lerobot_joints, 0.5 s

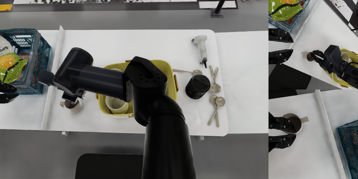R joints -64 -5 88 -76 -66 61 -7, 394 122 69, 11 32 -94, 94 -34 0, 7. L joints -70 93 -83 -129 52 40 -31, 361 294 242, 24 -44 -87, -88 -47 -1, 20. Camera 141 -202 845, 35 5 -94, -1 -100 -5
{"right_j1.pos": -63.9, "right_j2.pos": -5.1, "right_j3.pos": 88.2, "right_j4.pos": -75.9, "right_j5.pos": -66.4, "right_j6.pos": 61.3, "right_j7.pos": -6.6, "right_grip.pos": 7, "left_j1.pos": -70.5, "left_j2.pos": 93.1, "left_j3.pos": -83.0, "left_j4.pos": -129.1, "left_j5.pos": 51.6, "left_j6.pos": 40.4, "left_j7.pos": -30.9, "left_grip.pos": 21}

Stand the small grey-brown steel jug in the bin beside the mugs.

{"right_j1.pos": -68.8, "right_j2.pos": -7.5, "right_j3.pos": 78.8, "right_j4.pos": -84.8, "right_j5.pos": -78.2, "right_j6.pos": 73.3, "right_j7.pos": -15.7, "right_grip.pos": 0, "left_j1.pos": -70.5, "left_j2.pos": 93.1, "left_j3.pos": -83.0, "left_j4.pos": -129.1, "left_j5.pos": 51.6, "left_j6.pos": 40.4, "left_j7.pos": -30.9, "left_grip.pos": 20}
